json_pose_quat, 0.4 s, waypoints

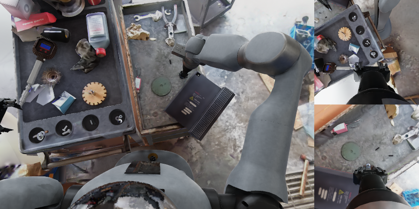R 521 -145 -174, 4 8 -100, 91 -43 0, 23. L 231 449 129, 0 0 -100, -97 26 0, 70. Camera 101 -27 868, 25 1 -97, 2 -100 0
{"right": {"position": [0.521, -0.145, -0.174], "rotation": [0.024, -0.843, -0.535, -0.040], "gripper": 0.023}, "left": {"position": [0.231, 0.449, 0.129], "rotation": [0.001, -0.608, 0.794, 0.000], "gripper": 0.070}}

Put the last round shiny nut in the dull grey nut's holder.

{"right": {"position": [0.519, -0.146, -0.158], "rotation": [0.024, -0.842, -0.537, -0.035], "gripper": 0.011}, "left": {"position": [0.231, 0.450, 0.129]}}
